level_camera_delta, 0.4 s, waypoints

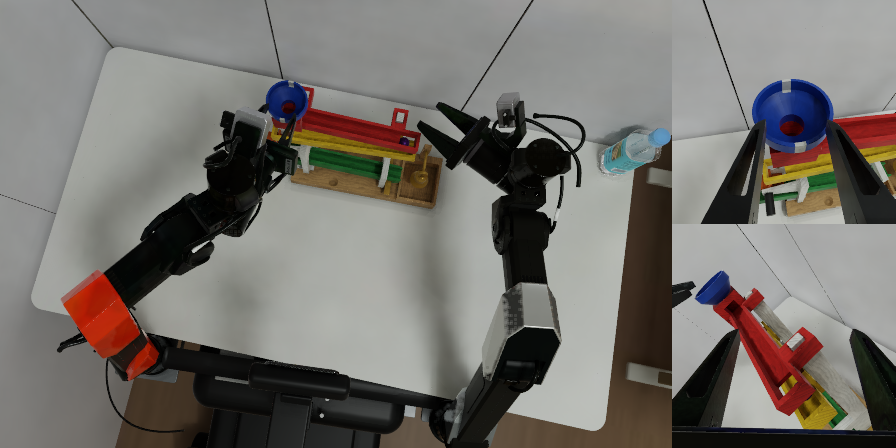R 158 750 302, -78 2 62, 52 57 63, 71. L -82 702 286, 33 27 90, 94 2 -35, 41. Camera 1047, 1 98 18, 100 -1 0

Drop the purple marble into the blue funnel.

R500500500500500500501 L487481468501501498501
